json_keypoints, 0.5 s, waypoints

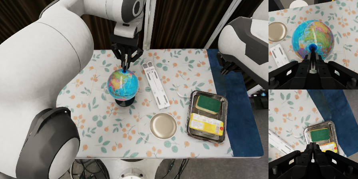R 513 -379 271, 0 0 -100, -52 -86 0, 1. L 556 9 247, -39 12 -91, 22 97 4, 8. Camera 173 -35 845, 41 1 -91, 0 -100 -1
{"right": {"points": [513.0, -378.5, 391.1, 518.1, -369.6, 271.1, 507.0, -387.9, 271.2]}, "left": {"points": [603.1, -6.3, 356.9, 559.2, 22.1, 248.0, 553.0, -5.1, 246.9]}}

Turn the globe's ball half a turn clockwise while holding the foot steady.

{"right": {"points": [513.1, -378.5, 391.2, 517.8, -370.2, 271.1, 507.3, -387.5, 271.2]}, "left": {"points": [601.6, -6.3, 360.0, 556.5, 18.4, 251.2, 552.0, -1.2, 250.4]}}
